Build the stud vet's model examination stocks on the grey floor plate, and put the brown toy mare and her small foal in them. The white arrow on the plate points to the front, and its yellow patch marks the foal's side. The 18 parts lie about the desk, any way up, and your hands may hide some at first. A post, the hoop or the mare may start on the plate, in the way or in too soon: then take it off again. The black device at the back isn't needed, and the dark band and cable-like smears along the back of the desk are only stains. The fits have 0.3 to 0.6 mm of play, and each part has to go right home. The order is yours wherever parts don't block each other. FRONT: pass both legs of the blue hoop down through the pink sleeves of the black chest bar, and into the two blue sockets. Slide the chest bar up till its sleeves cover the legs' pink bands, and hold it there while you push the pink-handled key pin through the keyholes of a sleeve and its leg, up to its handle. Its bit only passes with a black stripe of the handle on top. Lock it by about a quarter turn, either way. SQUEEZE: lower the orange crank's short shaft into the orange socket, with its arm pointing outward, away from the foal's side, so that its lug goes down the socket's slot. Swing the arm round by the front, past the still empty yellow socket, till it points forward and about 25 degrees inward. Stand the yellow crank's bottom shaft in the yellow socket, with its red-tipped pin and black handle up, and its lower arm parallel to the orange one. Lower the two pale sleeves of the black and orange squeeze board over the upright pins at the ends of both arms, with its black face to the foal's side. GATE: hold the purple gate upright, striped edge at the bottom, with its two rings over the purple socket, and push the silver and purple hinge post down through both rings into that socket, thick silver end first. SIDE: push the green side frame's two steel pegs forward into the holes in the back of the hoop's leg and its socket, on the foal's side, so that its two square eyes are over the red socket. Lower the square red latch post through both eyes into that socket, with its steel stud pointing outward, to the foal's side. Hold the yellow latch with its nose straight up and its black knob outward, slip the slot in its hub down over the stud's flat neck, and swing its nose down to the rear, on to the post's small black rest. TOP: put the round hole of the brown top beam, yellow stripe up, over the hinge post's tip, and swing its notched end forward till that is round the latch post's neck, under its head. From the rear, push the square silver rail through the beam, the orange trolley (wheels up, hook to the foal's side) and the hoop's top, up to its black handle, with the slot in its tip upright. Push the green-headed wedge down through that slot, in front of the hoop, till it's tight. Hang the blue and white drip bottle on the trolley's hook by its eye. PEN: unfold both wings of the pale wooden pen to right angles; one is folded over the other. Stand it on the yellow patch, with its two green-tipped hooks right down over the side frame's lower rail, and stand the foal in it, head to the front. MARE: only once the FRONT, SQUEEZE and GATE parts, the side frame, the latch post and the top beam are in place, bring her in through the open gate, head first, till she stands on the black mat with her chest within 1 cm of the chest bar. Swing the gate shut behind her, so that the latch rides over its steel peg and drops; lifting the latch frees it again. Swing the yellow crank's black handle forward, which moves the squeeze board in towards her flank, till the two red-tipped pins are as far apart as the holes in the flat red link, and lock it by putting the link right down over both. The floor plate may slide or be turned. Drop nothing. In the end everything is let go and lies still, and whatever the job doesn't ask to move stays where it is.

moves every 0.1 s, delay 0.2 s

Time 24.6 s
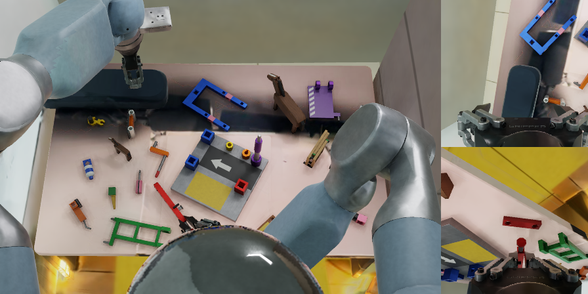C564 R479799350455564562420500440012e563684338 L454759424495596529516529406103e429645328

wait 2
R500503500
R499505500
R499507500499500499490e515514492
R498506499e521517490
R501505500
R499504499
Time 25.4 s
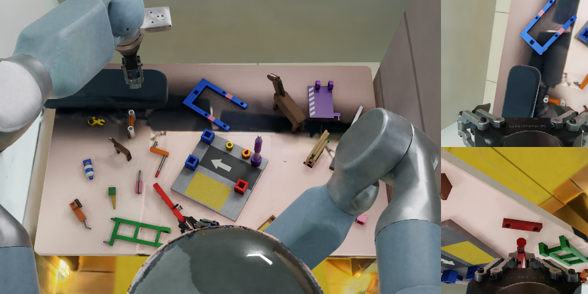C564 R479802351455565561420501440012e566687336 L454759424495596529516529406103e429645328

R499504499e515513491
R499503499e515512491
R502503499
R499500500499500501514
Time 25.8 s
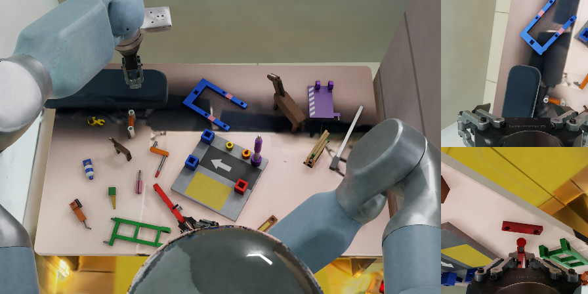C564 R479803350455565561420501441012e570690334 L454759424495596529516529406103e429645328

R499500499499500500512
R500500500500500500510
hold
hold
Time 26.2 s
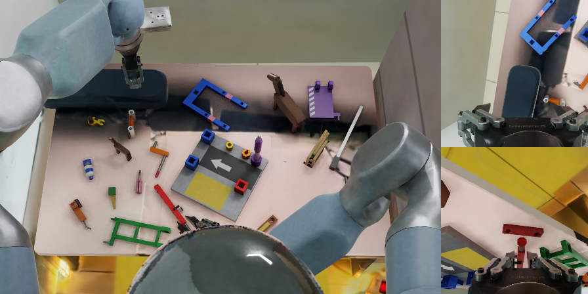C564 R479803351455565561420500441022e571691334 L454759424495596529516529406103e429645328

hold
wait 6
R504495495 L505502486497495498460
R507490490 L510504472494491497460
R509488488e518500495 L515504466493491496460
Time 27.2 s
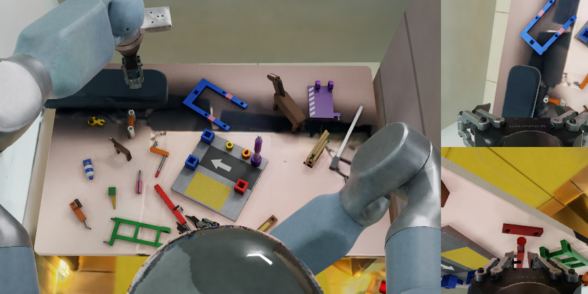C564 R479802349455565561420500440023e573691333 L455759420495597526521526406084e428644327

R506493492e518504492 L511501480496495498460
R507494495496499497509 L510501480496495498471
R509491497494497494509 L512502472494492497483
R510484500495497495507 L515503465493491496495e501486498
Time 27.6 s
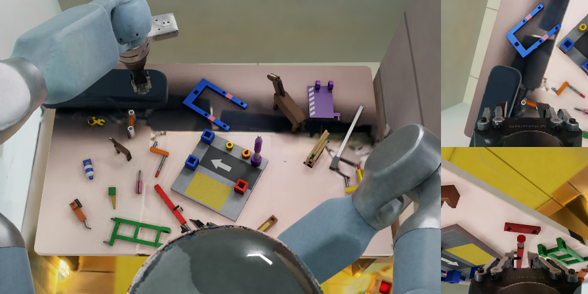C564 R483799346456569558421501439027e578688333 L459761410497598518532518407037e426642326

R505489500498499498500 L510501479496495497500e507485499
R506492500496498496500 L504501481496495500500
R510492500493496492500 L508503473494491498500
R510486506494495492500 L511504466493491498500
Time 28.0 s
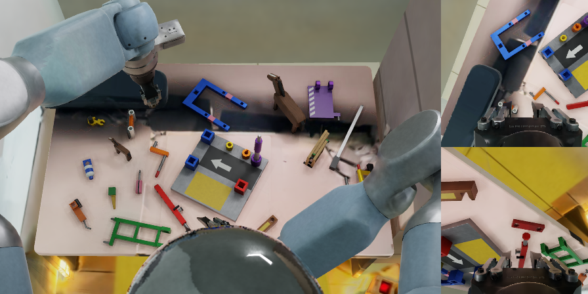C564 R487796345460576551424503435032e580681335 L465762399501600510544508411034e428637326

R504490504497497496500 L504502480496496500500
R506491503496497496500 L503502480496495499500
R511491499493496493500 L509503472494491496500
R511487505494496492500 L509504468493492497500
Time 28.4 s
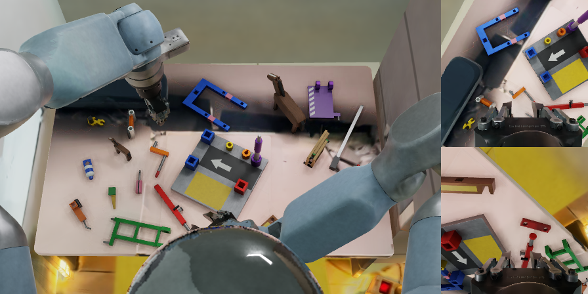C564 R489794345464582543428505431032e582673337 L469763391504600503552501415034e431632326

R511488504492494491500 L509504467492491495500
R515489504490493489500 L510504466491488492500
R516489508490493488500 L507504471492487489500
R515492508490493488500 L506503476492488488500
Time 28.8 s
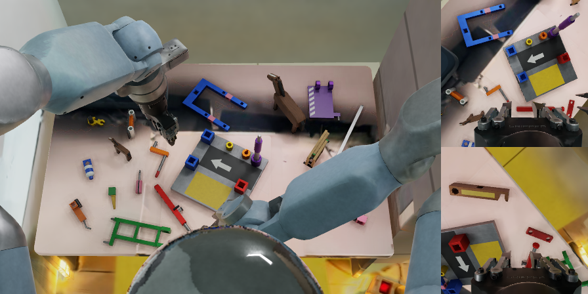C564 R496790345474592529435506424032e581663338 L475764377514599493564486425034e429629324

R515495508490493488500 L508502478492489486500e487499496
R516497508490493488500 L511503477492489486500e491499497
R522498508491493487500 L503504478492489489500
R529499508490493487500e471472506 L505503478492489487500
